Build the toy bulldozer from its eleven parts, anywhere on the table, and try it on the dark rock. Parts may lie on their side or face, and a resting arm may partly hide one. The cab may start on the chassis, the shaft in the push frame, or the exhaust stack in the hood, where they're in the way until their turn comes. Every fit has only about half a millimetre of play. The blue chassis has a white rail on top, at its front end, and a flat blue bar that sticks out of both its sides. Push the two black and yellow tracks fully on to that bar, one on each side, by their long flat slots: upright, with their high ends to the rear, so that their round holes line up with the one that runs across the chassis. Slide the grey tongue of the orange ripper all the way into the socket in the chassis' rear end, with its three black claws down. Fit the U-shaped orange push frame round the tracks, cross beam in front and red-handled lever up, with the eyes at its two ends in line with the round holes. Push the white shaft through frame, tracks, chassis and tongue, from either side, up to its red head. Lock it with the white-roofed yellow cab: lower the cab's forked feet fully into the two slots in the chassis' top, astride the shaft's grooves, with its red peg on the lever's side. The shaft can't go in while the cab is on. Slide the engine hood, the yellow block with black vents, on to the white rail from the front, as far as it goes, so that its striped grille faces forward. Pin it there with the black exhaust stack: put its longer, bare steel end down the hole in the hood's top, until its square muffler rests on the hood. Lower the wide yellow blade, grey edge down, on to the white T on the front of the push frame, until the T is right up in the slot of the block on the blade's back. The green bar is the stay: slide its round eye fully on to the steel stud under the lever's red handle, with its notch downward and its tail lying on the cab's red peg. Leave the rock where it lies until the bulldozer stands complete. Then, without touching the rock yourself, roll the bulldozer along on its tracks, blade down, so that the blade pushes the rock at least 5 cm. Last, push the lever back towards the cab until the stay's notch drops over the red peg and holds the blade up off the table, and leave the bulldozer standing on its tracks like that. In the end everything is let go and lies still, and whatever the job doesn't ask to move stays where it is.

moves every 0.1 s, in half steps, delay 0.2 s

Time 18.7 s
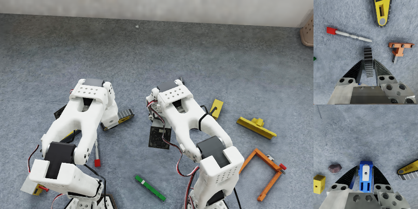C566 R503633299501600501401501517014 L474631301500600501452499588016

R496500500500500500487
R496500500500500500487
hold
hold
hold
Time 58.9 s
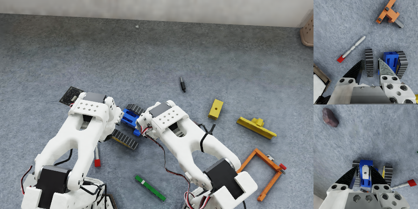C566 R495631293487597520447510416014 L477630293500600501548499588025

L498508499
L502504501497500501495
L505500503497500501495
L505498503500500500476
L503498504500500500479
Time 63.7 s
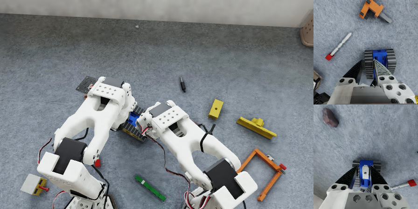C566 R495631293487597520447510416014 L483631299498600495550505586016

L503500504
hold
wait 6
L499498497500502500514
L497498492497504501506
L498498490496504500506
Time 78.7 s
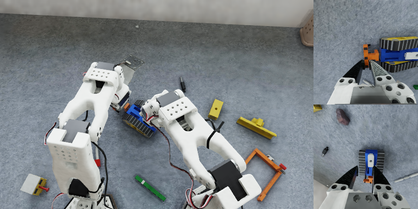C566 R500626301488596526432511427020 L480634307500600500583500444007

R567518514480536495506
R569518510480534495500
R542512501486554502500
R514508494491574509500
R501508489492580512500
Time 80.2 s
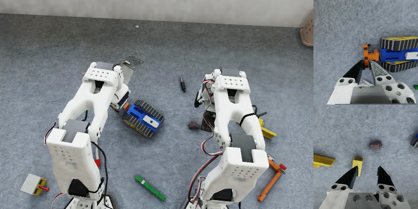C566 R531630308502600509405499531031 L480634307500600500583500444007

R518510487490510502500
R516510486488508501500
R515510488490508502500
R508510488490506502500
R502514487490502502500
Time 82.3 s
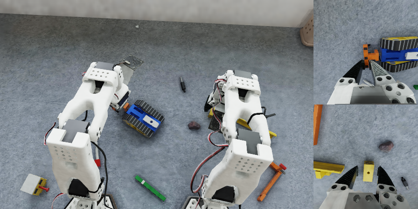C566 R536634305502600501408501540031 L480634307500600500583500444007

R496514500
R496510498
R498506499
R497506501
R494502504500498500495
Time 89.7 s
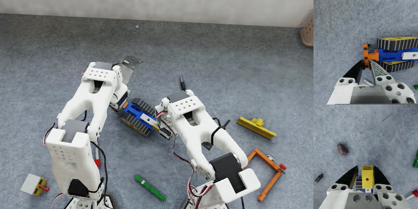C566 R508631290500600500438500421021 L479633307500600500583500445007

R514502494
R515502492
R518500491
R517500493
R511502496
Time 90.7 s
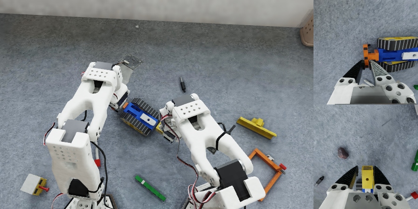C566 R510631289500600501438500422021 L479633307500600500583500445007

hold
hold
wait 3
R498498499502496501490
R495496497504492502490
R494498499
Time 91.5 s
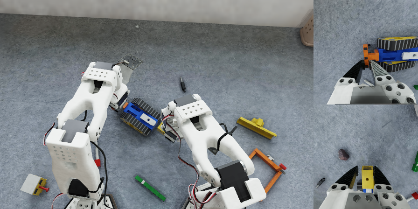C566 R510631289499600501438500421021 L479633307500600500583500445007

R493500501500500500490
R492500503
R492500503
R492500503
R494500499
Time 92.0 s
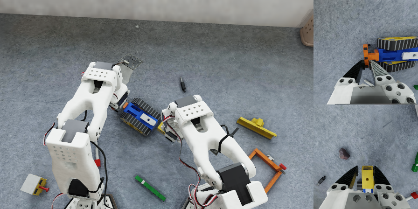C566 R510631289499600503438501421021 L479633307500600500583500445007

R496502498
R496502500
R494500499
R496500500
hold
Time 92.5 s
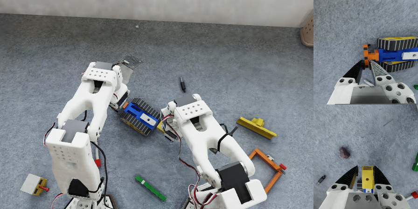C566 R510631289499600503439501421021 L479633307500600500583500445007

hold
hold
hold
R497502501496500498490
R493502501495498497490
R496500500
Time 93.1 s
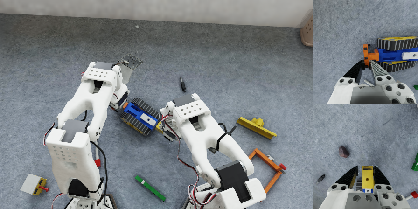C566 R509631290499600502439501421021 L479633307500600500583500445007

hold
hold
hold
R500500500
R498500499
R497500501
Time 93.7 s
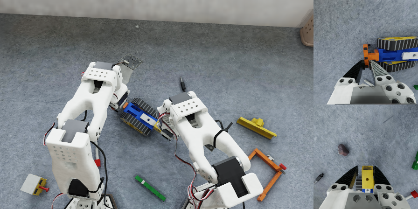C566 R508631290499600501440501420021 L479633307500600500583500445007

R496500503
R496500503
R495502502
R494502504
R495502506504500502490
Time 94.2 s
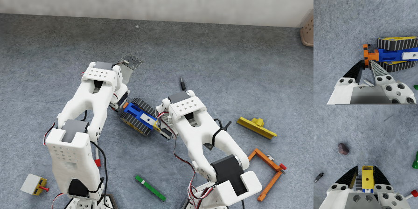C566 R508631290499600501440500420021 L479633307500600500583500445007

R495502506
R496502503
R494500504498500499490
R491500504
R494500504
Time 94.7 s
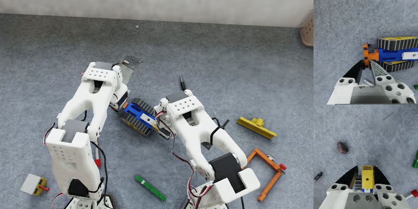C566 R507631291499600501440500420021 L479633307500600500583500445007

hold
hold
hold
R496500504502500501490
R494500508505498503490
R492500507504500502490
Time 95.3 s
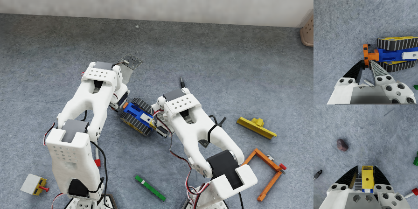C566 R506631292499600501440501420021 L479633307500600500583500445007

R491500504498500499490
R490500506
R489500508
R493500505
R496500503
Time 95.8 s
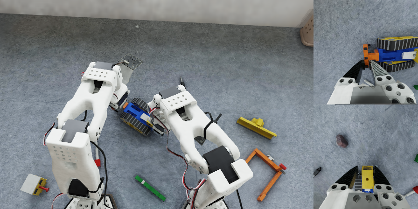C566 R504631293499600501440501420021 L479633307500600500583500445007

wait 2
R503500504502496501490
R506500505504492502490
R496500507500496500490
R486500506
R487500509
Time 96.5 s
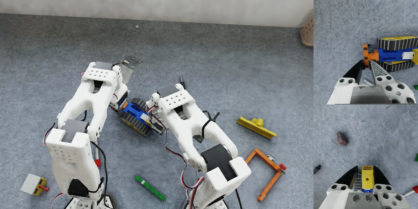C566 R503631294499600501442501419021 L479633307500600500583500445007

R487500507
R487500507498500499490
R485500508
R490498506
R494500504500502500490
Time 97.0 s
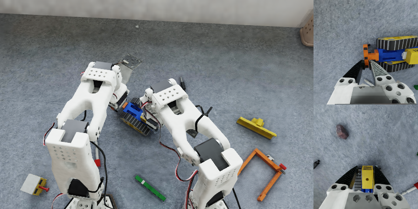C566 R500631296499600501442500419021 L479633307500600500584500445007

R495500502
R494500504
R493500505
R496498504
R496500503
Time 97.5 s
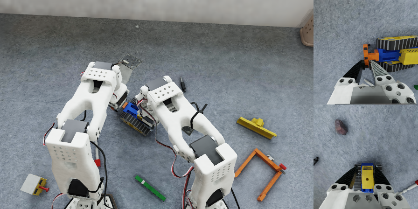C566 R499631297500600500441500419021 L479633307500600500584500445007

hold
hold
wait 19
R504496500500502500514 L502500501500500500514
R508494502500504500506 L502502501500498500507
R508496502498502499506 L496498503500500500506
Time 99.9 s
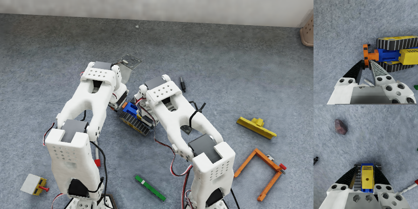C566 R498631297500600500441500419022 L479633307500600500584500445008

R508498502 L491492504
R506482505500500500500 L494480504
R504466504 L495470502
R512468517514506507500 L488472483503484499500
R518476527527512514500 L482478464503466499500
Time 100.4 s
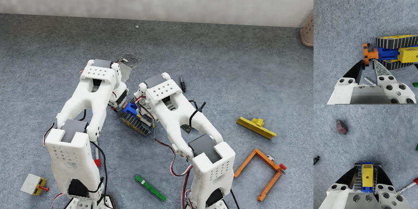C566 R498628297501600499441499419028 L479631307500600498583499445015

R527488531529518514496 L477492448496460500500
R530494533528522512500 L475498447498462499500
R533496532529522513494 L477502444500462500505
R535496533530520511500 L478504442498462499505
R537498530529520510495 L481504439496462500505
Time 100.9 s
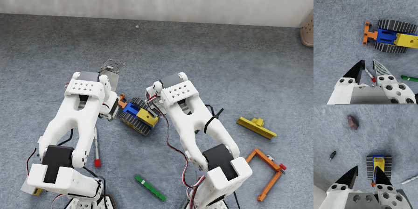C566 R502624304490596525432512428024 L475627295500600500596500471016

R538498531529520508500 L482504437496462500500
R539500529529520508500 L482508437496462500500
R540498527530518506500 L486514439496462500500
R529500514512550524500 L489532454498462499500
R516500504494582546500 L491548469500462500500
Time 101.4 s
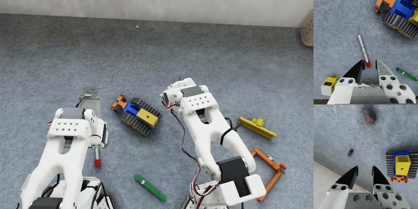C566 R509624313488585551421523443020 L471628280500600500600500502020

R509500500489590553500 L494534481500478500500
R509498500491588554500 L496514489497492501500
R509498500491588554500 L498504499
R507500499490588555500
R504500500490588555500
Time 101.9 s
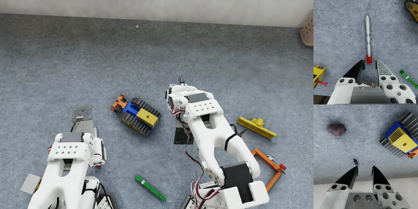C566 R510624313490584553404478517020 L470634276500600499599500517020

R505500498488588555500
R505498498488588555500
R503498499488588555500
R501500498486588554500
R503500499486586554500
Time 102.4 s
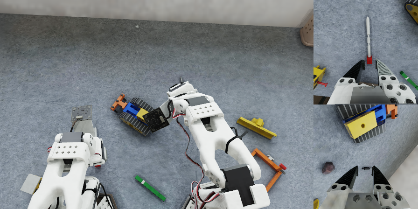C566 R512624314490585552470448580020 L470634276500600499598500518020

R503500499486586554500
R503502499486588554500
R502498501487586552500
R503500499485586553500
R503502499485588553500
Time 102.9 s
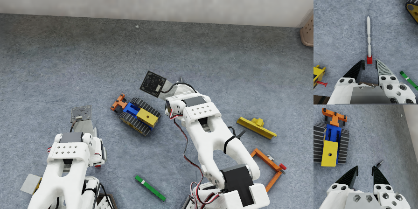C566 R512624313488585552562465571020 L470634276500600499598500518020

R503502499486588551500
R521502511505556534500
R539502524525526513500
R546512523533518505500
R548520520532518503500
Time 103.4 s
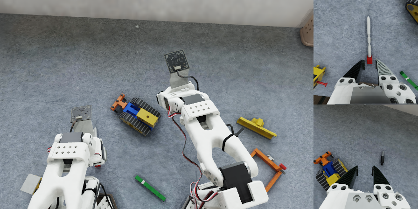C566 R513624315487580559597498525020 L470634276500600499598500518020

R541530512530514502500
R535534506526512502500
R528526503518510500500
R521524499513506500500
R515522496513504500500
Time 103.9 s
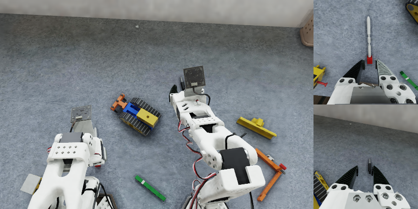C566 R520629320491559580599497514020 L470634276500600499598500518020

R514524494509504500500
R513520497510504498500
R515518496510504498500
R514514498507504499500
R513510502
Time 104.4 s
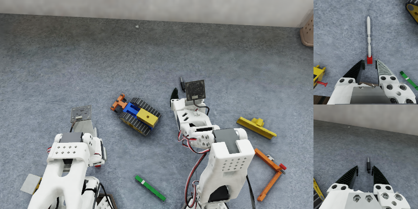C566 R520633321490548587599496513020 L470634276500600499598500518020

R511504505
R511500505
R511502501
R512502499
R513500500
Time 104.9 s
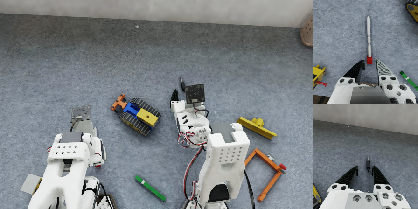C566 R521635321490548587599496513020 L470634276500600499598500518020

R511500501
R506500501
R504498500
hold
hold
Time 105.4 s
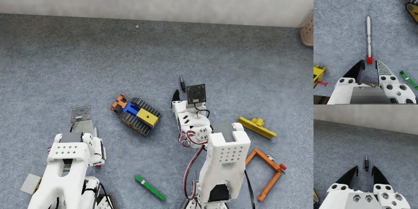C566 R522635321492548587599496511020 L470634276500600499598500518020

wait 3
R500502509503500499500 L504508497500504500500
R500506518502498496500 L505518494500506500500
R500508522 L505518491
R500506518 L503514495
R499508511 L504508497
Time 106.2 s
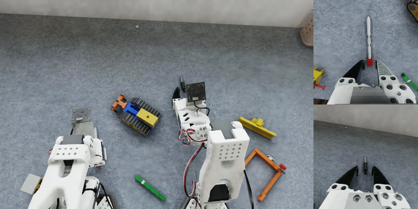C566 R522635324492546589599494512020 L470636276500600501598500518020

R498506508 L502506496
R498508508 L502506496
R499506506 L504502500500504500495
R500504504 L506498505500502500495
R501502503500500500493 L506500505500502500481
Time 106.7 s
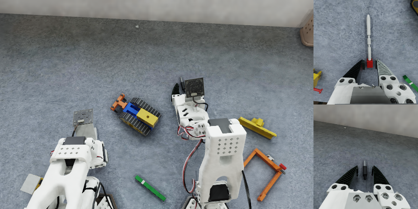C566 R522636326492546589599494512020 L470638276500600501598500518020

R504504500498502499493 L504500502500502500483
R503502499500500500482 L503500499500502500490
R500502500500500500486 L502500501500502500490
R502502501500500500492 L502498501500504500490
R500502500498500499492
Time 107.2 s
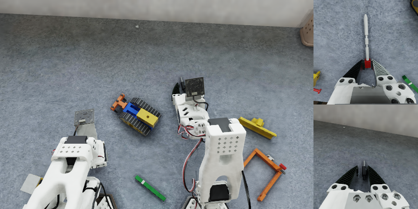C566 R522636327493546589599494511008 L471638276500600500598500519012

R500504500498500499492
hold
hold
hold
hold
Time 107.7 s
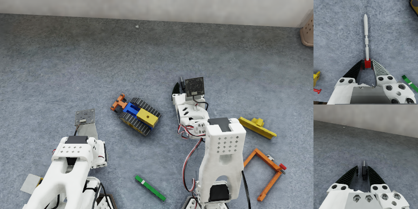C566 R522636327493546589599494511008 L471638276500600500598500518012

R496488500500498500492
R493476501502498501492
R476472490494490499492
R457472478483484498492
R447476471478480500492
R446476470478480500492
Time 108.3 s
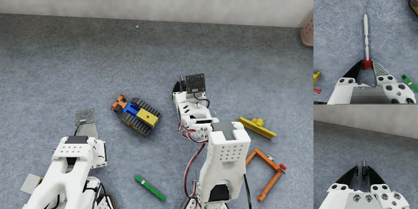C566 R520633325491552585599494515008 L471638276500600500598500518011

R450472470480480499492
R451468473484480496492
R453470469482478495492
R455472466480480495492
R469478482502458470492
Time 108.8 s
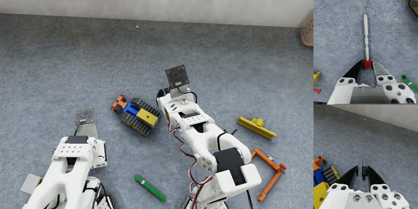C566 R509629316481571568594495533008 L471638276500600500598500518011

R487488495521434446492
R496494500525428437492
R496494498525428437492
R498494499525430437492
R496496500524430438492
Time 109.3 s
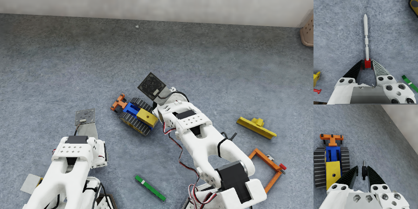C566 R506626314479574564552453571008 L471638276500600500598500518011

R496494500524430438492
R498496499525430437492
R501496503525432437492
R500492504525432437492
R501494503523432437492
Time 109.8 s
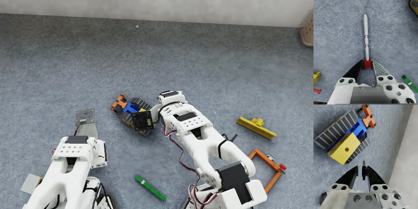C566 R505626314480573565465433565008 L471638276500600500598500518011

R500496500519432436492
R501496503521432437492
R501496503521430437492
R501496503521430437492
R499496502521430437492
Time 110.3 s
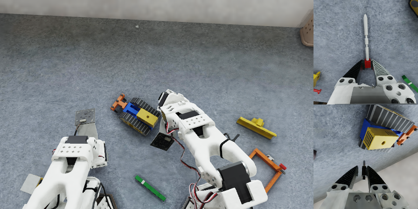C566 R504626314481572567406467508008 L471638276500600500598500518011

R479484483503450463492
R461472462484470487492
R466470474490482497492
R468470470488482496492
R466472461481480493492
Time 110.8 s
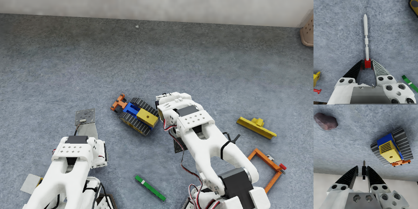C566 R501623309479579558405496470008 L471638276500600500598500518011

R469472473490482497492
R478476478493486496492
R479478471491486495492
R478478473493486496492
R482482478495488497492
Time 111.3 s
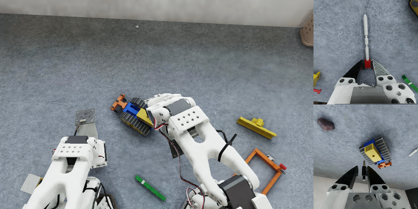C566 R496619301478588542409497459008 L471638276500600500598500518011

R485484486498490499492
R490494493
R493504496
R493508496499498502492
R494510495
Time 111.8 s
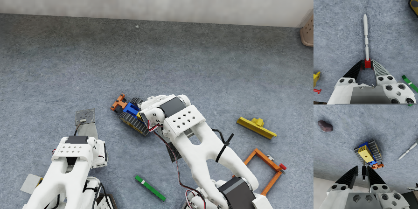C566 R494618299479590537411498455008 L471638276500600500598500518011

R494508495
R494510495
R493508496
R496504496
R495500497
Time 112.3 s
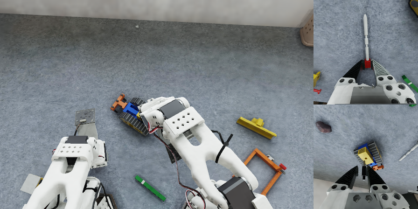C566 R494620298478590537411498455008 L471638276500600500598500518011

R495498497
R493498496
R493498496
R496498498
hold
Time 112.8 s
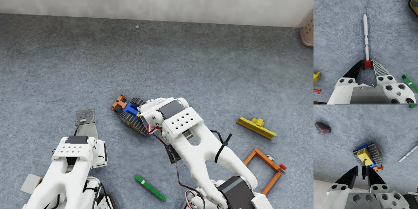C566 R494620298478590537411498454008 L471638276500600500598500518011

hold
R498502499502496501492
R496506498501494498492
R496506498
R497506501
R500506500
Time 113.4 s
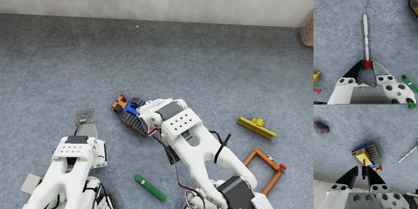C566 R493620298477590538412497453008 L471638276500600500598500518011

R503506499
R500506500
R500506500
R503508499
R500510500
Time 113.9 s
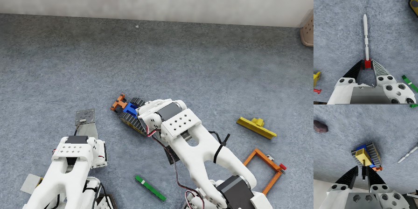C566 R493621298477590538412498453008 L471638276500600500598500518011

R500510500
R500510500
R503508499
hold
R501504498
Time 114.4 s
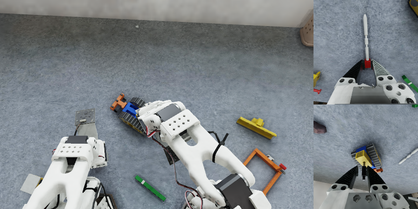C566 R493623298477590538412498453008 L471638276500600500598500518011

R501504498
hold
hold
R500508500
R499512502501498498493
R499512502
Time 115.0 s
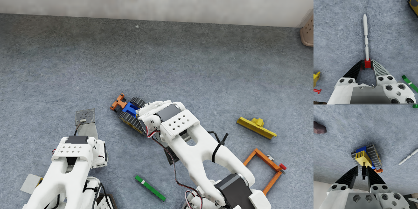C566 R493624298477590537412498452008 L471638276500600500598500518011

R500508500
R499506502
R500506500
R500504500
hold
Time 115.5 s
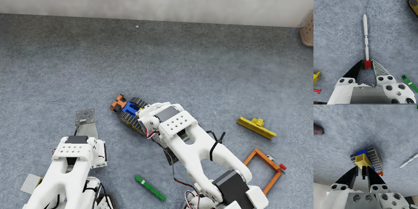C566 R493626298477590538413498451008 L471638276500600500598500518011

hold
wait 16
R496494504503502504514 L498490499500496500490
R494486508505504507506 L496480500500494500490
R498486508504502504506 L502456510503498499490
R502488505 L506436514503504499490
